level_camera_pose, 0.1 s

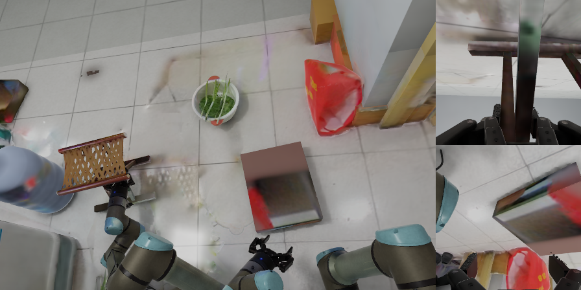R -1 1207 132, 49 65 58, -84 17 51, 87. L -730 1337 493, -17 33 93, -98 1 -19, 37. Camera 1503, -17 90 40, 98 19 0
R500802283549565558416517551087 L318834373483533593402501481037

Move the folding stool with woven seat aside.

R500804286551566555418516555087 L317834376483533593402501481000
